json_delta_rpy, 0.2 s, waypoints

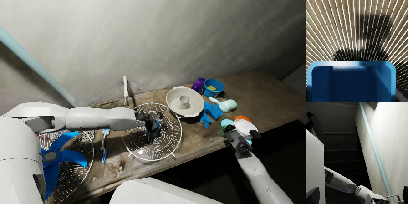R 415 -279 249, -3 58 81, 93 32 -19, 89. L 437 144 54, 30 -30 -90, -73 -68 -1, 73. Base. Head 15 52. Camera 143 73 730, 59 16 -79, 26 -97 0

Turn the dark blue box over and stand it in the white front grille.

{"right": {"position": {"x": 0.1, "y": -0.1, "z": -0.1}, "grip": 1.00}, "left": {"position": {"x": -0.2, "y": 0.1, "z": 0.0}, "rotation": {"roll": 0.0, "pitch": 0.1, "yaw": 0.0}, "grip": 0.36}}
